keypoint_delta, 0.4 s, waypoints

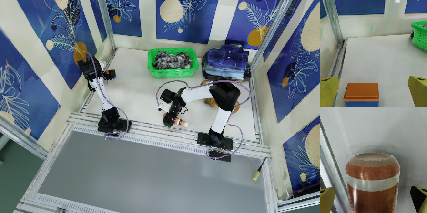R 62 950 606, -18 98 7, 40 1 92, 92. L -374 868 978, 38 17 91, 93 -2 -38, 85. Camera 981, 0 81 59, 100 0 0

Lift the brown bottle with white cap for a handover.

R501508498500499494502499502 L500500500504500499496500502
